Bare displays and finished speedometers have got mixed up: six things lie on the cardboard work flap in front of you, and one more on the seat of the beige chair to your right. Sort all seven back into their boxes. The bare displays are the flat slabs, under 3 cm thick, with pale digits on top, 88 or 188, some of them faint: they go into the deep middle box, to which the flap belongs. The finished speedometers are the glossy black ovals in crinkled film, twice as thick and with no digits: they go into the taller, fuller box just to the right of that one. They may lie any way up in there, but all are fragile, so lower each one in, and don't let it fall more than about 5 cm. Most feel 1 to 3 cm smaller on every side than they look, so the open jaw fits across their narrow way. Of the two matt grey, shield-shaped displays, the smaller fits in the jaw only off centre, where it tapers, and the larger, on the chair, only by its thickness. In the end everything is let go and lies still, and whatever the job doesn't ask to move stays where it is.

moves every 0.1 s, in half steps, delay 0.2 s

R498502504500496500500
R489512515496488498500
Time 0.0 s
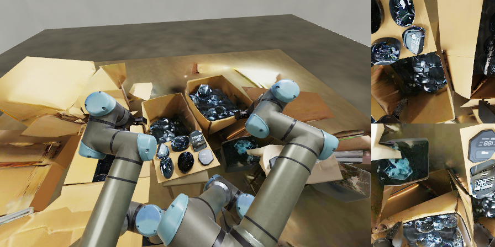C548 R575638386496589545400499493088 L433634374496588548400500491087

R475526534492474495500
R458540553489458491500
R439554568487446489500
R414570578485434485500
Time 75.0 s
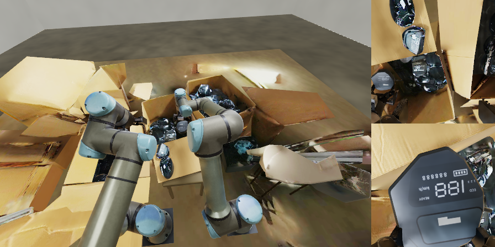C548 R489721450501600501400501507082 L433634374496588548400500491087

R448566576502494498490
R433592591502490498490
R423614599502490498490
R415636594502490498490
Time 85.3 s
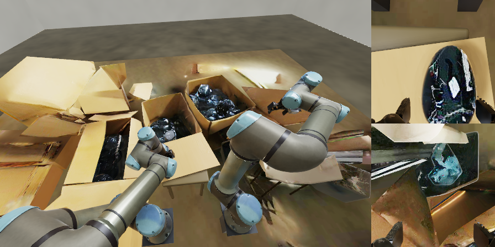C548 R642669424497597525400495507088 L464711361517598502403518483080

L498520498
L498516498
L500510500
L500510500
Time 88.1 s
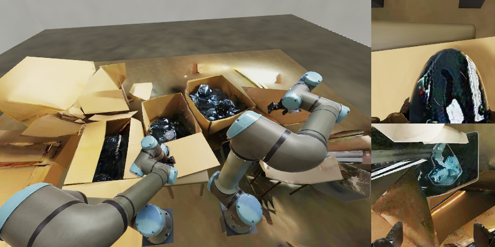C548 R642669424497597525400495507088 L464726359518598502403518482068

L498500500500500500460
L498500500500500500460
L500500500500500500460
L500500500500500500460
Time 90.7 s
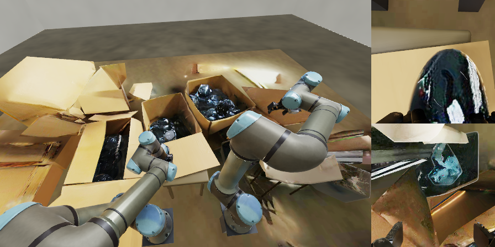C548 R642669424497597525400495507088 L464716360518598502403518482041

L553446600504506502490
L568440619504508502490
L580436634506510502490
L594436647504512502490
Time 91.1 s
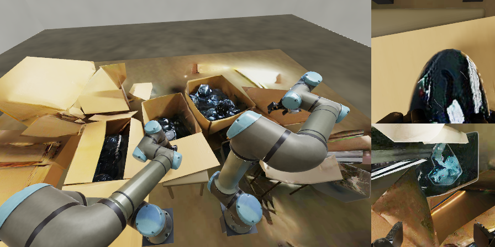C548 R642669424497597525400495507088 L472708374517599504402517486041

L603438656506512502490
L615444661506512502490
L623452659506512502490
L629462658506512502490
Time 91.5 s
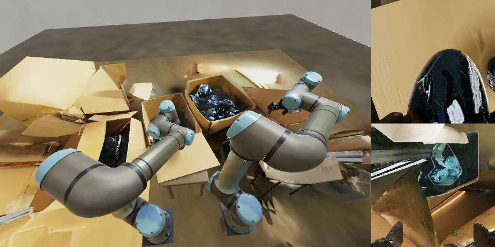C548 R642669424497597525400495507088 L489696401516599506402516493041

L631472652506512504490
L634480642506512504490
L633490628506512502490
L626498615506510502490
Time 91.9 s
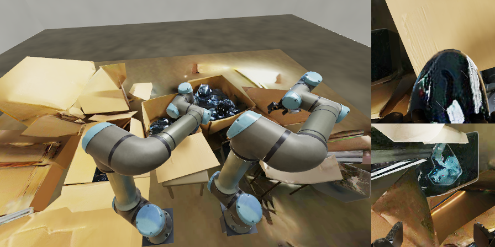C548 R642669424497597525400495507088 L512689429515599509401515501041

L617506601506510502490
L606510586504510502490
L591514569504508502490
L574514554502506502490
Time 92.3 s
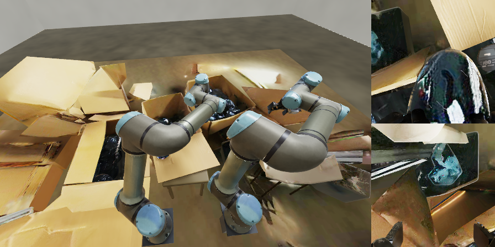C548 R642669424497597525400495507088 L534688450514598512401513508041

L556514536502504502490
L534510523
L516506507
L504502502
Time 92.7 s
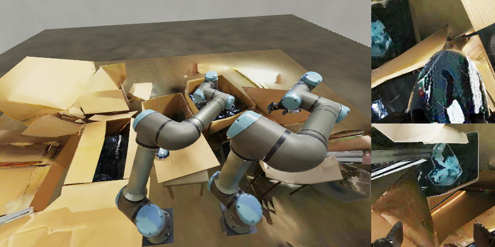C548 R642669424497597525400495507088 L547690459513598513401512512041

hold
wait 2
L505510512502502500490
L519532547506510500490
L533566597510518503490
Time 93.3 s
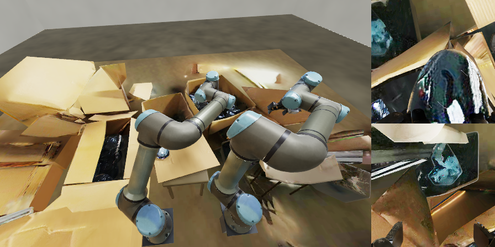C548 R642669424497597525400495507088 L548691460513598513401512512041

L540600637514526505490
L539628651516528507490
L531644647515530509490
L521644626515526509490
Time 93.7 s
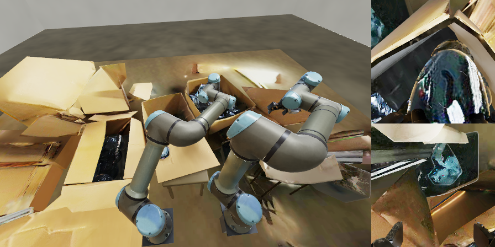C548 R642669424497597525400495507088 L554703477513598517403509524041

L509626599511522509490
L502586560508514505490
L498542528504508502490
L498512506
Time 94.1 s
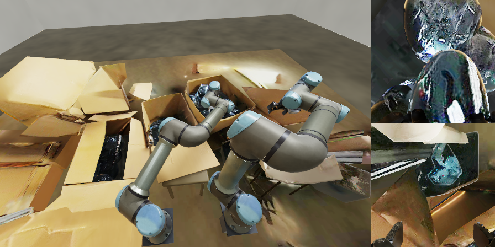C548 R642669424497597525400495507088 L558727498511596524408501540041

hold
L500496502
L500496502
L500496502
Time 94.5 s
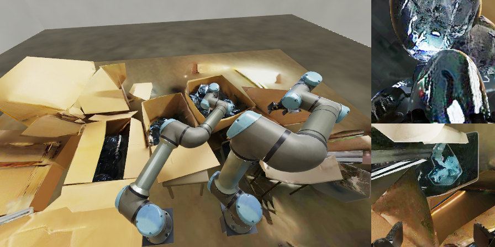C548 R642669424497597525400495507088 L557731500511596525409500542041

L500496502
hold
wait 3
L500500500500500500540
L500500500500500500540
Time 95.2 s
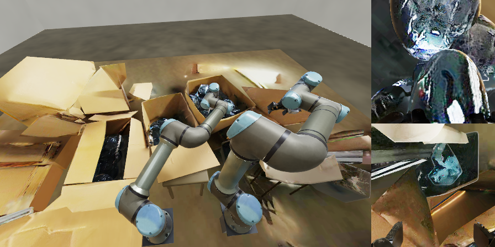C548 R642669424497597525400495507088 L557730500511596525409500542041

L500500500500500500540
L500500500500500500539
L500500500500500500526
L500500500500500500514
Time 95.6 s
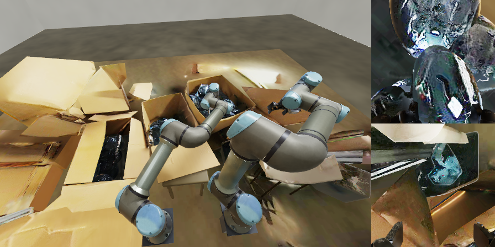C548 R642669424497597525400495507088 L557730500511596525409500542067

hold
hold
hold
hold
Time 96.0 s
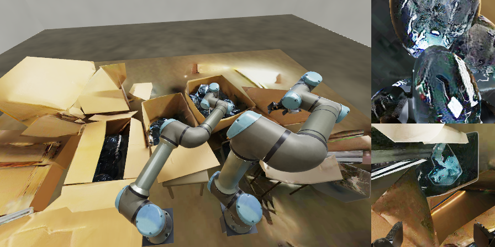C548 R642669424497597525400495507088 L557730500511596525409500542087

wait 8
L499486492
L492448469
L482402439498498500500
L470372410
L462370395
L459390397
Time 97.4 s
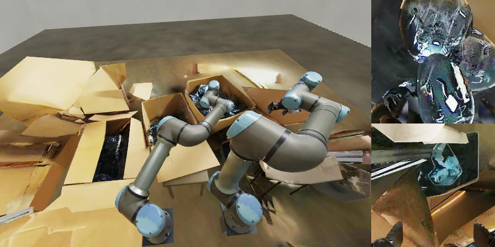C548 R642669424497597525400495507088 L555719494511596524409500541087

L469426426498500498500
L485466463
L497492490
hold
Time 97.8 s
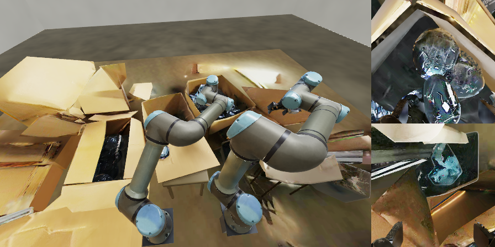C548 R642669424497597525400495507088 L549701478512596524409501541087

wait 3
L492502495500498502500
L471502488498496502500
L438502475496494502500
L402500463494492502500
L376502445494490504500
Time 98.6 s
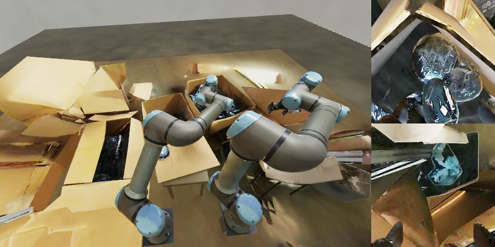C548 R642669424497597525400495507088 L545701476511597523408501540087

L353506425492486505500
L336510406490484505500
L322514387488484505500
L319520369488484503500
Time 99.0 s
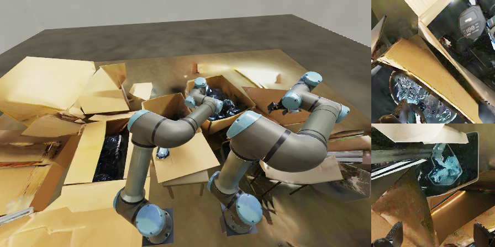C548 R642669424497597525400495507088 L523702465507598518406501533087

L320528351488484503500
L329534339488482503500
L340538332488482503500
L356540331488484503500
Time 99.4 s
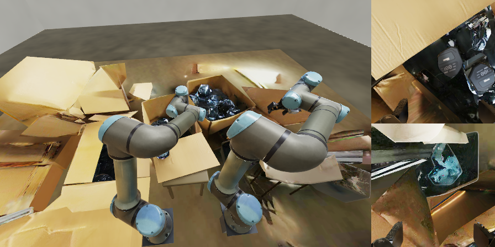C548 R642669424497597525400495507088 L490707441503599511403500523087

L373540338488486501500
L394540352490488501500
L417536374492488501500
L441528401494492502500
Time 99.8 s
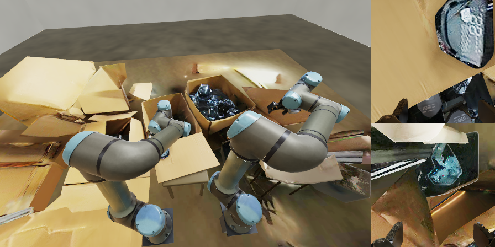C548 R642669424497597525400495507088 L464714411501600503401500513087

L464518441496494500500
L484508475
L496502496
hold
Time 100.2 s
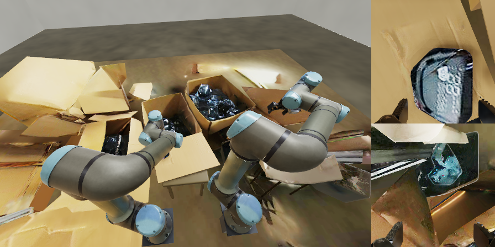C548 R642669424497597525400495507088 L454718395500600499400500508087

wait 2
L499508492
L499516486
L498522478500498500500
L499522480
L499520484500496500500
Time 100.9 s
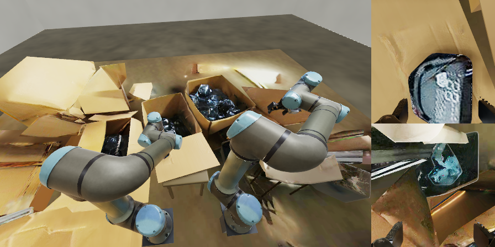C548 R642669424497597525400495507088 L454720393500600499400500508087

L501518490
L500514494
L500512496
L500510498
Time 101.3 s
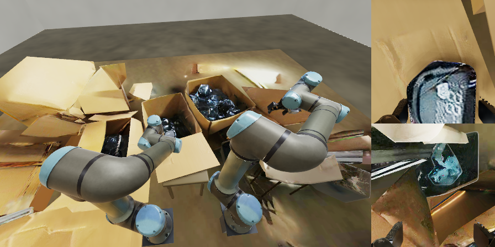C548 R642669424497597525400495507088 L453723390500600500400500506087

L500510498
L500512498
L500512498
L500512500
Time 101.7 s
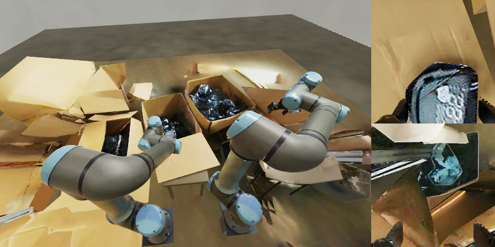C548 R642669424497597525400495507088 L453725390500600500400500506087

L500510500
L500510500
L500510498
L500512498
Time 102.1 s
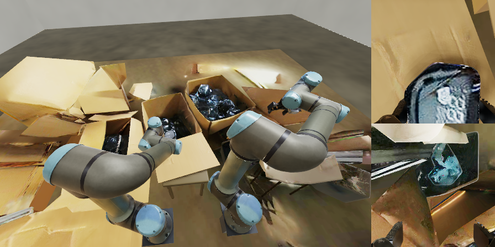C548 R642669424497597525400495507088 L453726390500600500400500506087

L500512498
L500512500
L500510500
L502508500500500500460
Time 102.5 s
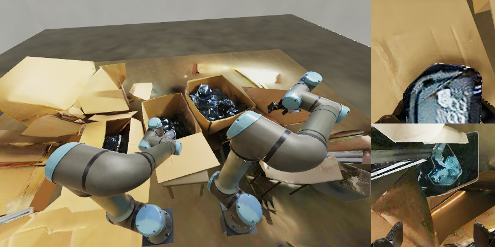C548 R642669424497597525400495507088 L453728390500600500400500506087

L500504498500500500460
L500504498500500500460
L500502498500500500460
L500502498500500500460
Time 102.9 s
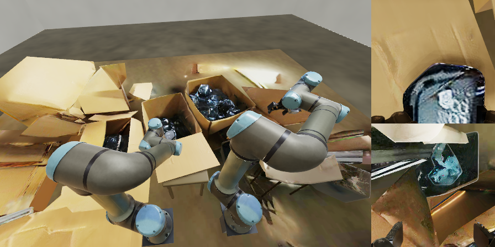C548 R642669424497597525400495507088 L453729390500600500400500506069

L500502498500500502460
L500502498500500502460
hold
hold
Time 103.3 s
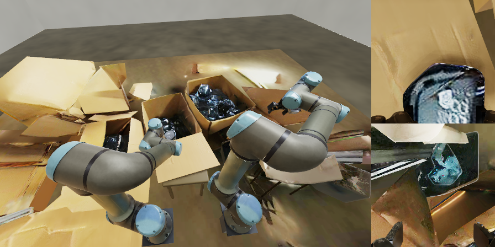C548 R642669424497597525400495507088 L453729390500600500400500506068

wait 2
L500490498
L500478498
L500474500
L502470504
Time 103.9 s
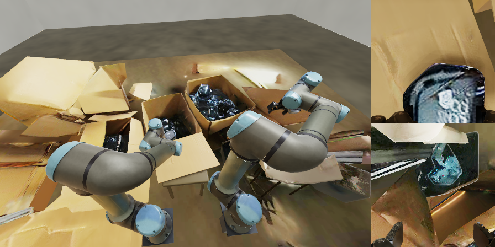C548 R642669424497597525400495507088 L453728390500600500400500506068

L502470502
L502470502
L500482502
L500492502
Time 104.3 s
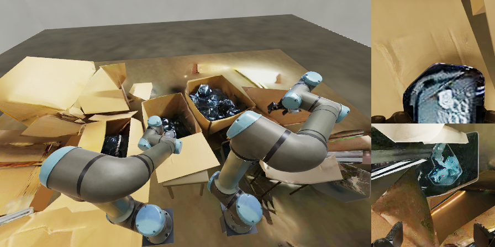C548 R642669424497597525400495507088 L453723389500600500400500506068

hold
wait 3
L502498522
L507492573500494500490
L510492637500488500490
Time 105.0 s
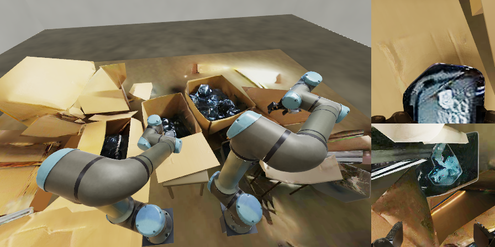C548 R642669424497597525400495507088 L453721390500600500400500506068

L509498683500482500490
L504512695500480500490
L500522672498482500490
L498522616498488500490
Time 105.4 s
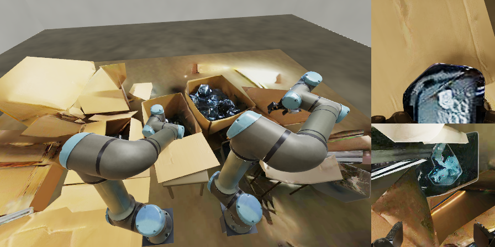C548 R642669424497597525400495507088 L455720414500600500400500498068

L498514554
L499506512
hold
hold
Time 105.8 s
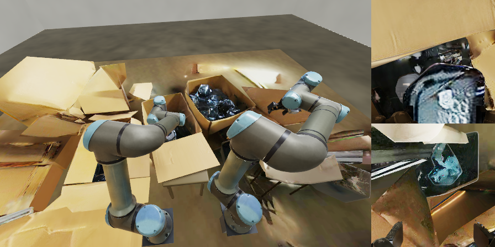C548 R642669424497597525400495507088 L455723433500600500400500492068

hold
L499508508
L502528534
L503558568
L503594600
L500626616
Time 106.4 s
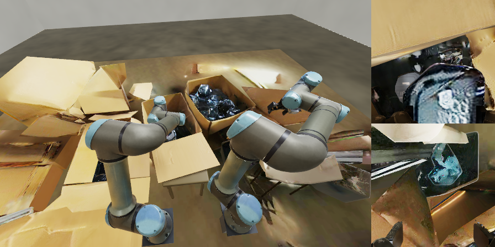C548 R642669424497597525400495507088 L455726437500600499400500492068

L497652622
L494672616
L490682604
L488682587500498500490
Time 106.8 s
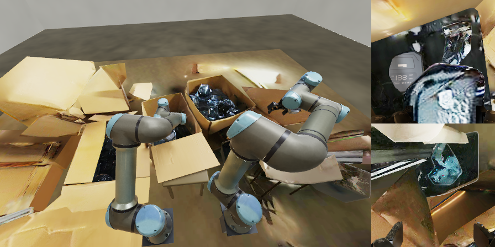C548 R642669424497597525400495507088 L455748457500600500400500492068

L487664565
L489634545
L492586524
L497540512
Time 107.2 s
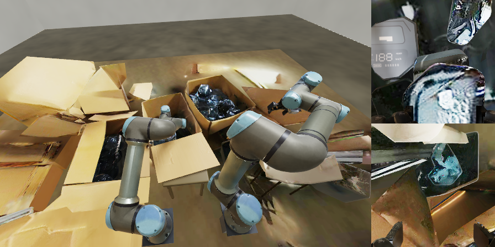C548 R642669424497597525400495507088 L453779472500600500400500491068

L498510502
hold
hold
hold
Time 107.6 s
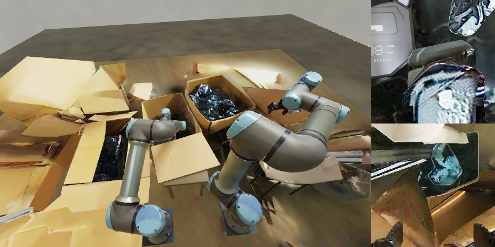C548 R642669424497597525400495507088 L452787474500600500400500491068

hold
L500502500500500500519
L500502500500500500519
L500500500500500500519
L500500500500500500513
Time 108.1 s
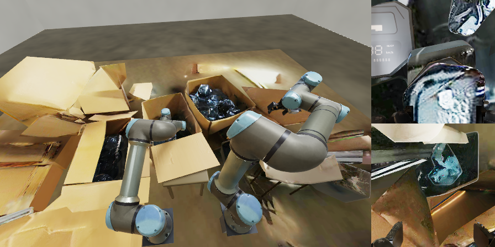C548 R642669424497597525400495507088 L452787474500600500400500491071

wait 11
L500484502
L494440504502500500500
L486374505506500500500
L478312500510500501500
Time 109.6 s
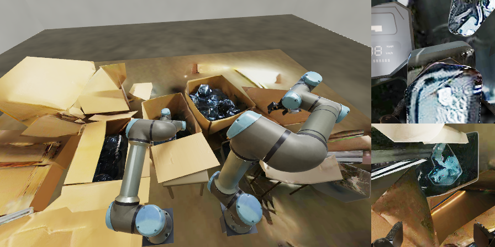C548 R642669424497597525400495507088 L452786474500600499400500491087

L471272490514500501500
L466250473514500501500
L461242453516500501500
L460252437514500501500
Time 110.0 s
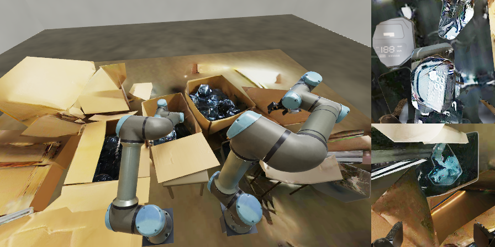C548 R642669424497597525400495507088 L448754473500600505400500491087

L461276425514500501500
L465314425512500501500
L473358434510500503500
L481412457506500502500
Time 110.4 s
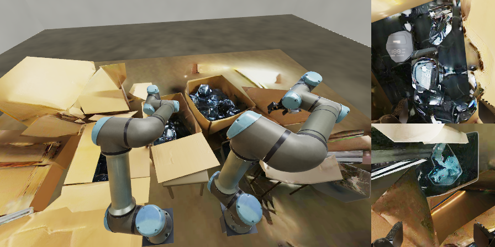C548 R642669424497597525400495507088 L441711462499599513400500491087

L491458479
L498488496
hold
hold
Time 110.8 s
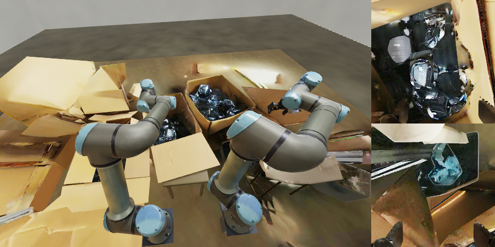C548 R642669424497597525400495507088 L438697455498599517400500491087

hold
hold
hold
hold
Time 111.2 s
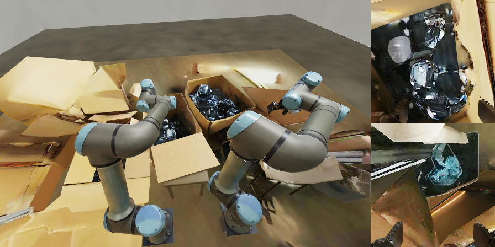C548 R642669424497597525400495507088 L438697455498599517400500491087

hold
hold
hold
hold
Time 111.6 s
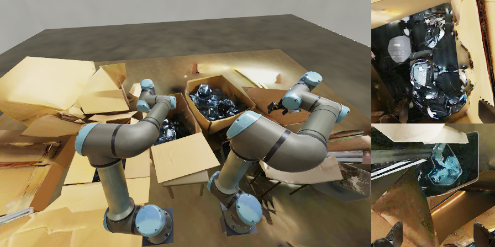C548 R642669424497597525400495507088 L438696455498599517400500491087

hold
hold
hold
hold
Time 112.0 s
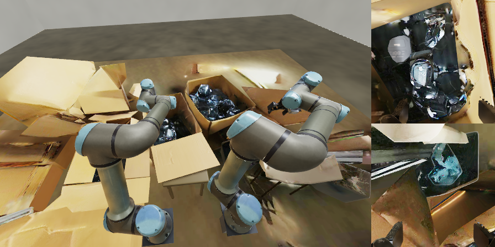C548 R642669424497597525400495507088 L438696455498599517400500491087

done
